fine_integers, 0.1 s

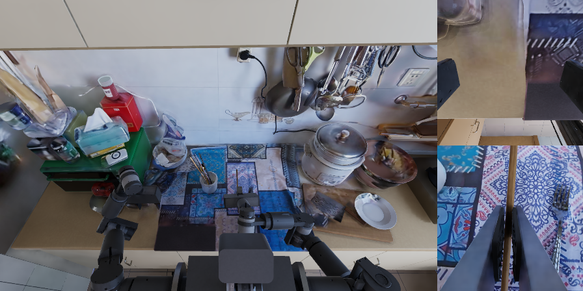R 440 -36 75, 62 4 -78, 5 -100 0, 5. L 367 406 98, -3 -2 -100, -1 -100 2, 86. Camera -48 46 1062, 64 2 -77, 1 -100 -2
44000,-3565,7541,-29437,-744,-10347,512,36656,40623,9803,31244,-132,-439,8600

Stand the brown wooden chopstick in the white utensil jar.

44705,-1833,11219,-27567,-3093,-12451,0,36656,40623,9803,31244,-132,-439,8600
